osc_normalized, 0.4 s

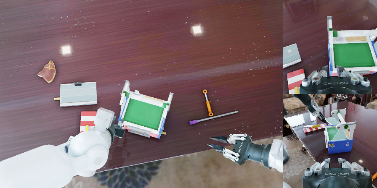R 358 -220 158, 48 66 -57, 81 -59 0, 22. L 500 56 116, 49 -28 -83, -50 -87 0, 24. Camera 183 38 1148, 35 -7 -93, -19 -98 0

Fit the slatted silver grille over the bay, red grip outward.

[0.000, 0.000, 0.000, 0.000, 0.000, 0.000, 0.55, -0.065, 0.284, 0.323, 0.000, -0.006, -0.388, 0.52]
